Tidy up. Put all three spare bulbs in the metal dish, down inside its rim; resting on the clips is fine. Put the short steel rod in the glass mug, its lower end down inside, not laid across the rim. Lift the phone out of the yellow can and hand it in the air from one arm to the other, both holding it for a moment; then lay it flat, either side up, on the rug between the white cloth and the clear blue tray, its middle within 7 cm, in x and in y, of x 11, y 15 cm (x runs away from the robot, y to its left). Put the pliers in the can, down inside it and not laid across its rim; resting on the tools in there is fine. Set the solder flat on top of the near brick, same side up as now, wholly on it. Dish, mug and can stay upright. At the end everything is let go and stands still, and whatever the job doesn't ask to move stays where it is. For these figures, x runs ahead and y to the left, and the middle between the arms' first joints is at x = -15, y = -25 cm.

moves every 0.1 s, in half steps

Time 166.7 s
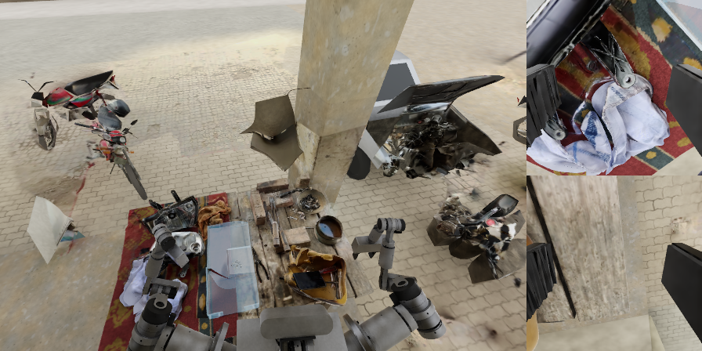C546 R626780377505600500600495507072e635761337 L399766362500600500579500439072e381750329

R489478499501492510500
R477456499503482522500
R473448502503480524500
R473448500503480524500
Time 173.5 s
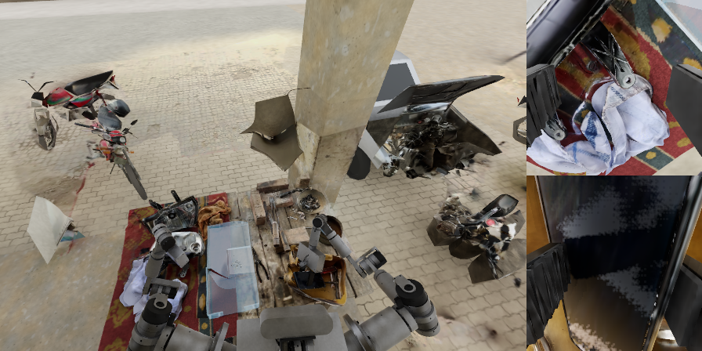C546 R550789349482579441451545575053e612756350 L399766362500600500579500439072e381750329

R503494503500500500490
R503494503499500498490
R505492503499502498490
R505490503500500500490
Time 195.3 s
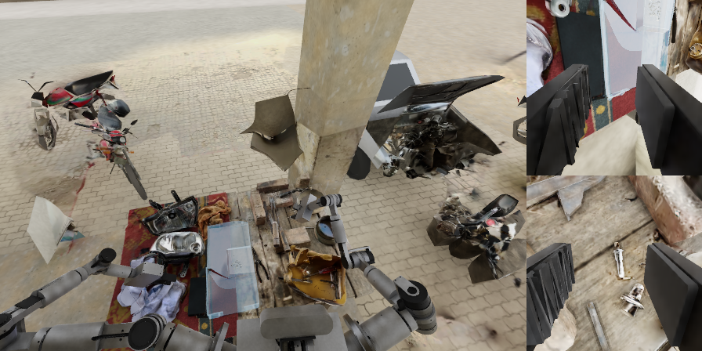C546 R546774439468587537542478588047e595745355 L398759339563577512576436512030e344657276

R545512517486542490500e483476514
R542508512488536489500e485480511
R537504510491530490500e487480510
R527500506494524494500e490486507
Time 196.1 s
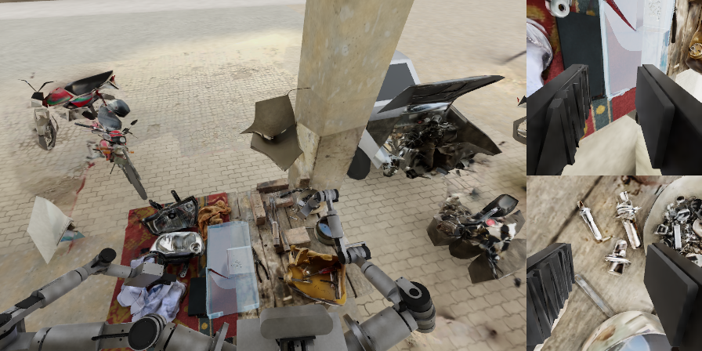C546 R556776442487592536567481572047e591740358 L398759339563577512576436512030e344657276

hold
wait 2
R508516500496512508500e505510494
R528548504492538528500e520530483
R547574504485556540500e532546473
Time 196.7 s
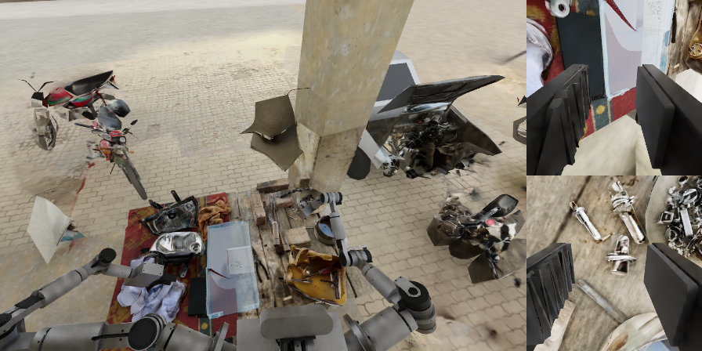C546 R560782443481592535581494558047e593743356 L398759339563577512576436512030e344657276

R549564502487548531500e526536477
R525528499493520513500e511516488
R506508498
hold
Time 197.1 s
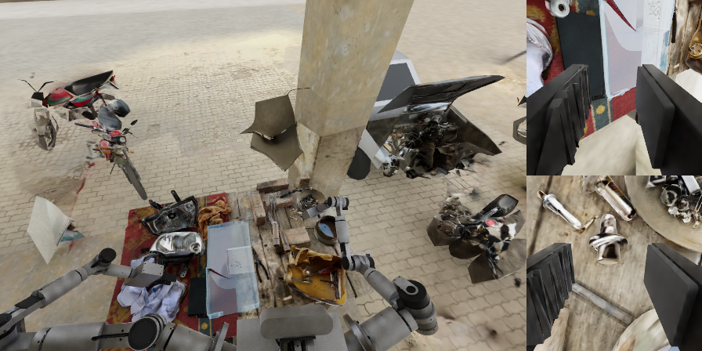C546 R565788443478591534589505545047e596747354 L398759339563577512576436512030e344657276

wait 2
R497514509e500500500
R489550524e501496504
R482576531e502496506
R487562519e501496504
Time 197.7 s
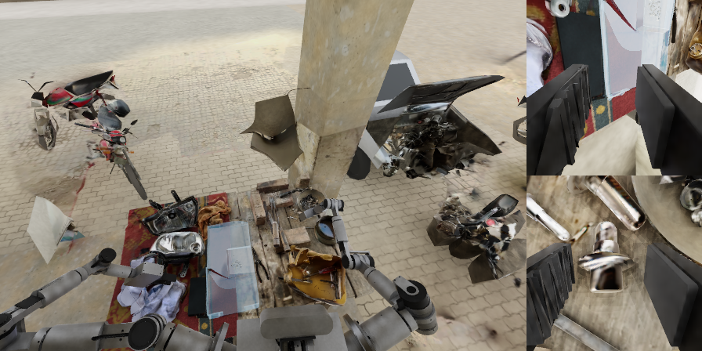C546 R562799447477591534589505546047e596746355 L398759339563577512576436512030e344657276

R494526506e500500500
R498504501
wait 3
R499502498
R499504496501502502500
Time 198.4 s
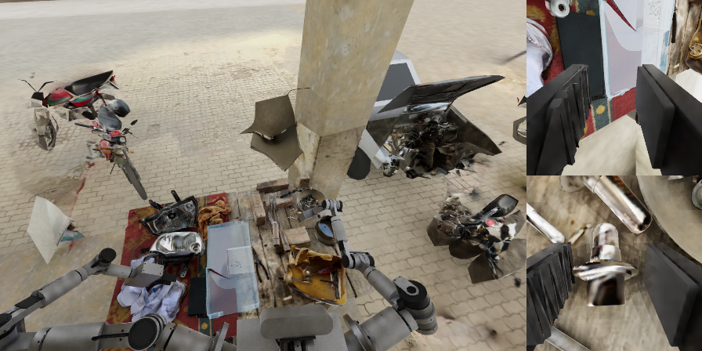C546 R561800448477591534589505546047e596745355 L398759339563577512576436512030e344657276

R499504496
R499504496
R499504498
R500504500
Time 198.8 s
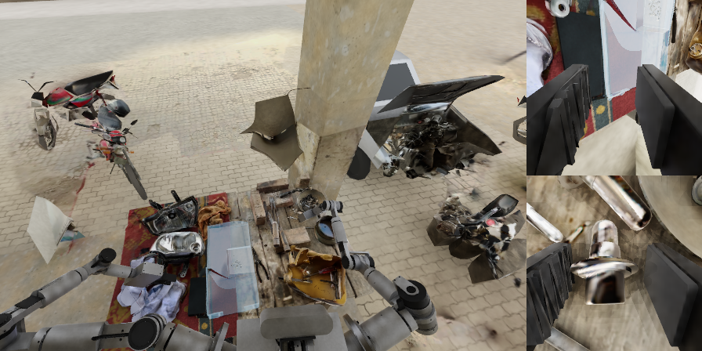C546 R561801448477591534589505545047e596746354 L398759339563577512576436512030e344657276

R498504501
R499504503
R498504501
R500500500
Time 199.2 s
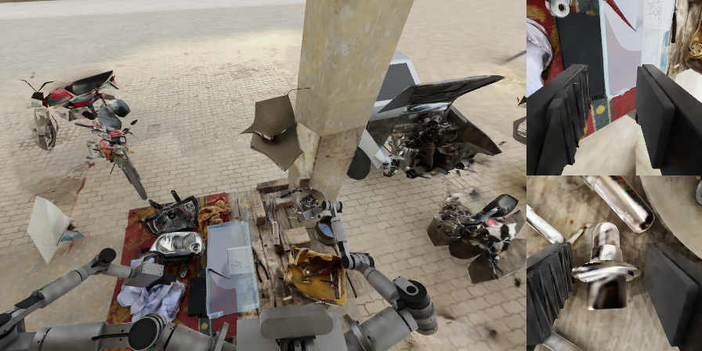C546 R561802448477591534589505545047e596746354 L398759339563577512576436512030e344657276

R500500500
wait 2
R500500500500500500495
R500500500500500500495
R500500500500500500493
R500502500500500500493
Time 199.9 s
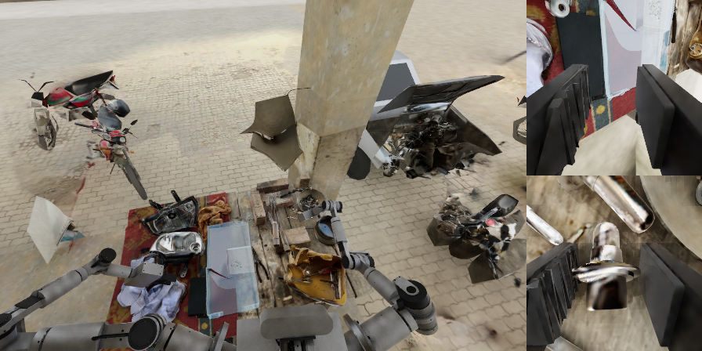C546 R561802448477591534589505545039e596746354 L398759339563577512576436512030e344657276

R500500500500500500493
R500500500500500500493
R500500500500500500493
R500500500500500500495
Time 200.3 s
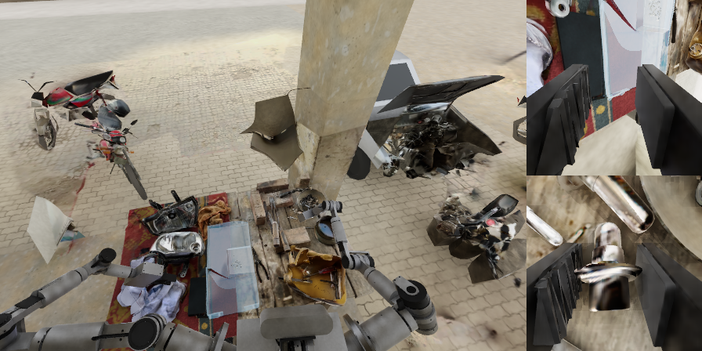C546 R561802448477591535589505545034e596746354 L398759339563577512576436512030e344657276

R500500500500500500495
R501488496500500500506
R501478491
R503470491
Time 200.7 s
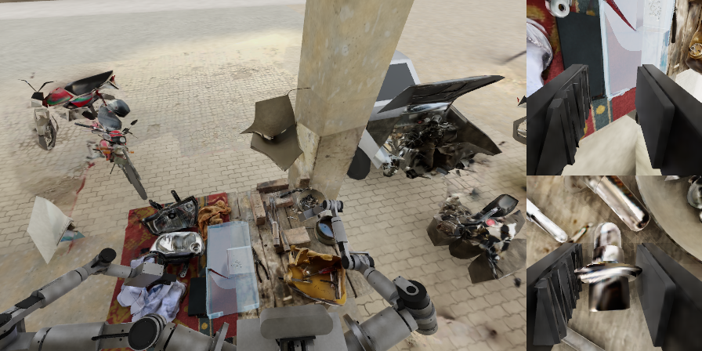C546 R561799447477591534589505545034e595746354 L398759339563577512576436512030e344657276

R505466488
R504462486
R503458484
R502476493
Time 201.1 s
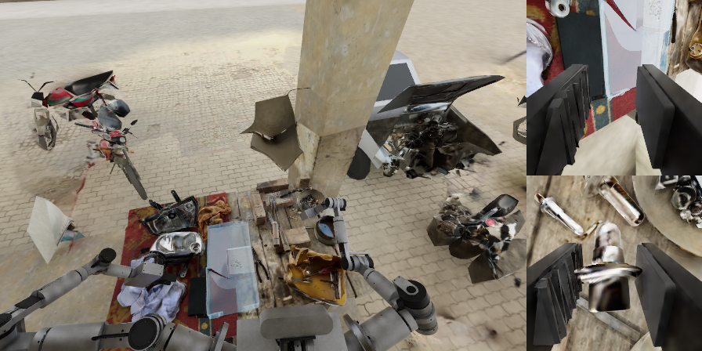C546 R562791444477591534589505545034e595747353 L398759339563577512576436512030e344657276

R500494500
hold
hold
R511502515502500499500e504496505
R539506557509502495500e515482522
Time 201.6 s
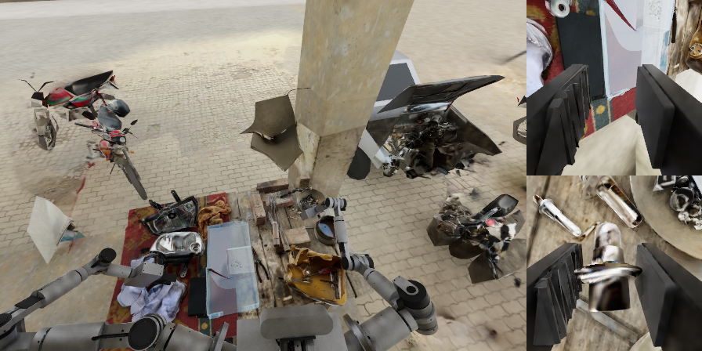C546 R564792447478591536589504545034e596745355 L398759339563577512576436512030e344657276

R569510594513502490500e529466539
R588504613517500488500e539452551
R587498611519500488500e540448548
R571494587516500491500e535452539
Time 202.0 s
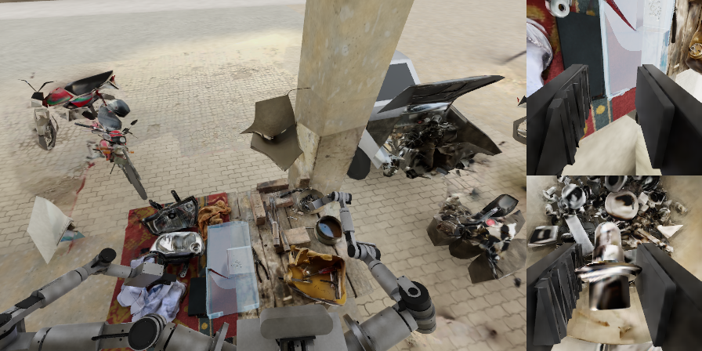C546 R581793469486587548589490544034e603737363 L398759339563577512576436512030e344657276

R541496550509498495500e522470523
R517496520e509486510
R503498501
hold
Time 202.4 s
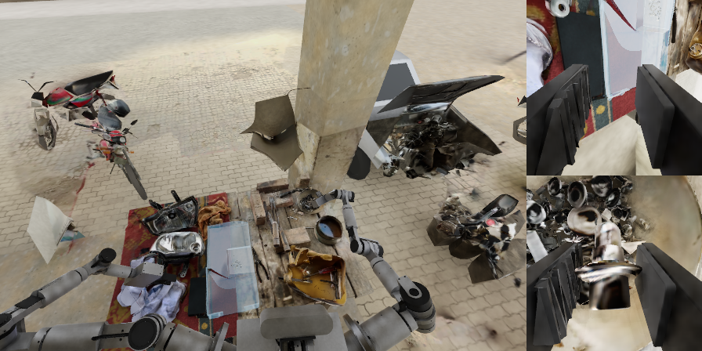C546 R585792474487585550589487544034e605733366 L398759339563577512576436512030e344657276

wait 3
R501508502
R499514504
R499516504
R499516504
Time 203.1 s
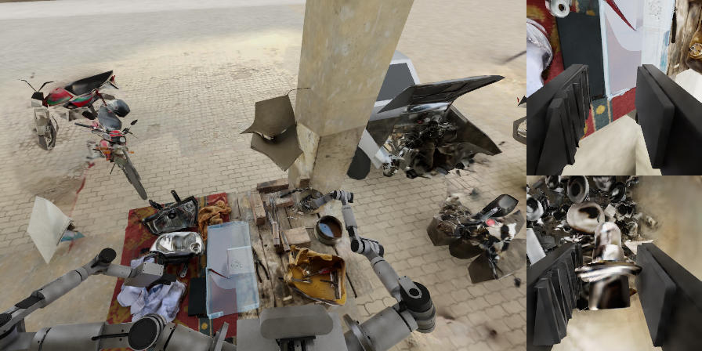C546 R585795474487586550589488545034e606733366 L398759339563577512576436512030e344657276

R499516503
R499516503
R499510503500500500514
R501502502500500500512
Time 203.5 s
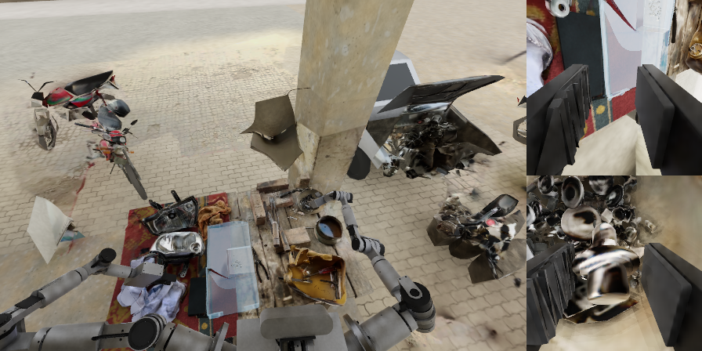C546 R585796476487585551589488544045e606731367 L398759339563577512576436512030e344657276

hold
hold
hold
hold
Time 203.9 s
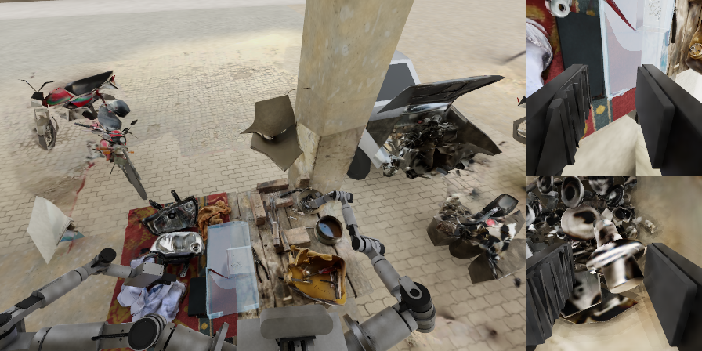C546 R585796476486585551589488544047e606731367 L398759339563577512576436512030e344657276

R502484493
R503466489
R503454489
R504448486
